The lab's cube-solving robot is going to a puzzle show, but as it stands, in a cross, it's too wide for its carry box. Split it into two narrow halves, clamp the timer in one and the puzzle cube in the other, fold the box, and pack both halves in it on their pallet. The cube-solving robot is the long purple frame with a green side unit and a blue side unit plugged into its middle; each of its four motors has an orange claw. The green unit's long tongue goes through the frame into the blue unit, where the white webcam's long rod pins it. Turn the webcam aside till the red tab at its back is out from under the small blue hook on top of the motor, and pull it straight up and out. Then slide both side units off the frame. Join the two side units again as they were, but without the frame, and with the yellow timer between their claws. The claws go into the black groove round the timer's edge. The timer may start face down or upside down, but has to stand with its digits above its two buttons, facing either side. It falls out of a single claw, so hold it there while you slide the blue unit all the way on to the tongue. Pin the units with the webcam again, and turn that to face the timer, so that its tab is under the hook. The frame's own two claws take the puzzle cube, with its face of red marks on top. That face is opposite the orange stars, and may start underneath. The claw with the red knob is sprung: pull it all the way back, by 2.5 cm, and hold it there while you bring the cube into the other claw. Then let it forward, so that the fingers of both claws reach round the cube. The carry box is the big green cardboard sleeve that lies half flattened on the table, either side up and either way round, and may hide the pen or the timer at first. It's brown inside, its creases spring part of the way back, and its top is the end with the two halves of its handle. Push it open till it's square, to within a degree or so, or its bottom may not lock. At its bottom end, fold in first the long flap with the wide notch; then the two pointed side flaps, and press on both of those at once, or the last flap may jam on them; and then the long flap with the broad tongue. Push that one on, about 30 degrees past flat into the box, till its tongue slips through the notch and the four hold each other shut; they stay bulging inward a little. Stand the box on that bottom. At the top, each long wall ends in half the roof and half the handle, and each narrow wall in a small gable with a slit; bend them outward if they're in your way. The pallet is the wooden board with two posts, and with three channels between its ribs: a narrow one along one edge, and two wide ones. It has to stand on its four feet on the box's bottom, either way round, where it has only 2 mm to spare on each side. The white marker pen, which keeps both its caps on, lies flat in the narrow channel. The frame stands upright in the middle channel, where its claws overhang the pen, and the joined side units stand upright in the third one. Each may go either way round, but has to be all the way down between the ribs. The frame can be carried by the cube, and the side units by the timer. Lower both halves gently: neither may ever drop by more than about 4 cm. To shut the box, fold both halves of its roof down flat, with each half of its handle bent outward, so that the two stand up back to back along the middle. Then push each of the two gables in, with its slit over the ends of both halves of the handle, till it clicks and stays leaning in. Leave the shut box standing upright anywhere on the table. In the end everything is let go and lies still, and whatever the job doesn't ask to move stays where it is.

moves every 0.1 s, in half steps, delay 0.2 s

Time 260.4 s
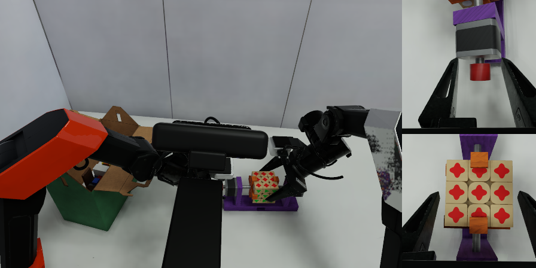C539 R541628359430571500500500600080 L515631359567570525499535406043

L493518493495500507500
R516464498 L493498493497502506512
R536430498 L495478493497502506512
R555418504503506508500 L503462494494500503521
R561426507506510513500 L509456495492500501515
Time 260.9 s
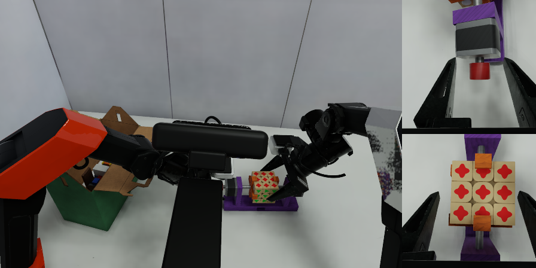C539 R543625358430571498499501600080 L514630359566571524498534406051

R561454507505516522500 L528470495482500502512
R559474507503520526500 L543484493472502503505
R557492501501520526500 L556504493470502504506
R546496499501516522500 L552520496470502506500
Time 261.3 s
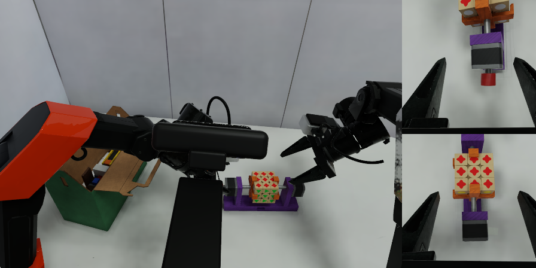C539 R553612359422563506506497600080 L518620359568571520499528404071

R538498499498512518500 L544524495474502505500
R522498499497508510500 L524524495483500506500
R518500502497508508500 L517522494487500506500
R516498502501506510500 L517520492485502506500
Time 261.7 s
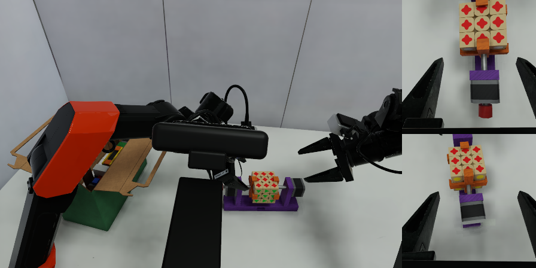C539 R562611359415551515515497599080 L528618359569572509499513401075

R518498500501506510500 L519518492485502506500
R518502500497506508500 L515520494487502506500
R514500500497506508500 L513522492489502505500
R514500502499506508500 L511520493489500505500
